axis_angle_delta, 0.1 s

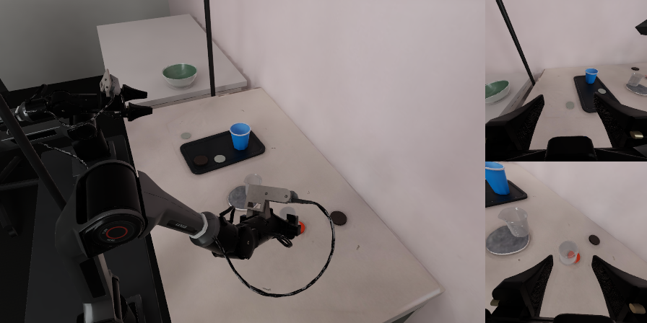R 409 -220 83, 74 39 -54, 61 -73 31, 68. L 184 294 165, 97 0 -26, 0 -100 0, 94. Camera 142 -600 702, 29 67 -69, 92 -39 0

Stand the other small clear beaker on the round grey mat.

right position: 0.0 -0.1 -0.3; rotation: 0.60 0.47 -0.64 1.5; gripper: 6.8
left position: 0.0 0.0 0.0
